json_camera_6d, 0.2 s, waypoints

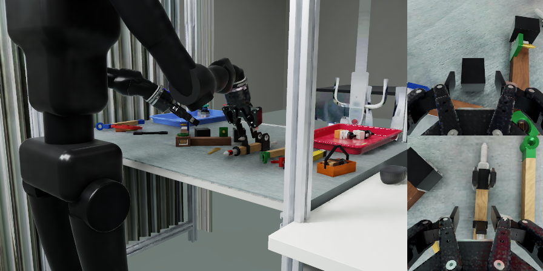R 138 -7 1240, 27 86 43, 71 13 -70, 51. L -33 -50 1425, 79 53 30, 24 17 -95, 59. Camera 289, -1 -98 -19
{"right": {"position": [0.138, -0.007, 1.240], "rotation": [0.655, -0.494, 0.572, 0.705, 0.127, -0.697], "gripper": 0.051}, "left": {"position": [-0.033, -0.050, 1.425], "rotation": [0.559, -0.829, -0.011, 0.241, 0.175, -0.955], "gripper": 0.059}}

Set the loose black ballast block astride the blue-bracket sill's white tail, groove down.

{"right": {"position": [0.143, -0.001, 1.235], "rotation": [0.674, -0.480, 0.561, 0.687, 0.129, -0.715], "gripper": 0.050}, "left": {"position": [-0.033, -0.050, 1.425], "rotation": [0.558, -0.830, -0.010, 0.242, 0.175, -0.954], "gripper": 0.059}}
